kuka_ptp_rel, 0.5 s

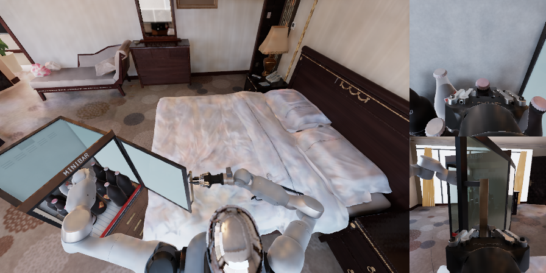R joints 6 46 -43 110 69 -11 -29, 388 152 419, -2 99 -14, 100 2 0, 17. L joints 125 14 -69 -49 -126 14 -26, 494 949 314, 43 72 -54, 85 -52 -1, 24. Camera -68 73 1261, 70 0 -72, 1 -100 1

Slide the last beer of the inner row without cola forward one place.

R: GRIP(0.0)
L: PTP_REL {A1 -8.92, A2 -8.20, A3 -0.81, A4 -14.11, A5 7.12, A6 1.15, A7 -9.08}
L: GRIP(0.0)
